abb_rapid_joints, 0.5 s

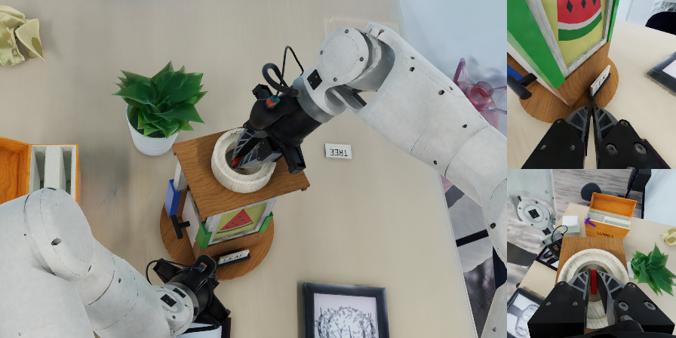R joints -155 70 143 -62 69 4 71, 487 -7 276, -17 53 -83, 96 29 -1, 8. L joints 167 73 -112 -115 -111 -29 29, 385 20 31, 53 -48 -69, -66 -75 1, 0. Camera 11 193 1170, 45 -21 -87, -9 -98 19
T_ROB_R: MoveAbsJ [-155.1,69.5,143.1,-62.2,69.4,4.0,71.4], vmax, fine, tool0;
T_ROB_R: g_MoveTo 7.9;
T_ROB_L: MoveAbsJ [166.9,73.0,-111.9,-114.6,-111.2,-29.1,29.0], vmax, fine, tool0;
T_ROB_L: g_MoveTo 0.0;

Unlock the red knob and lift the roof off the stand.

T_ROB_R: MoveAbsJ [-153.5,69.8,143.5,-61.3,70.1,4.5,72.9], vmax, fine, tool0;
T_ROB_R: g_MoveTo 0.0;
T_ROB_L: MoveAbsJ [167.0,73.0,-111.6,-114.6,-111.4,-28.8,29.1], vmax, fine, tool0;
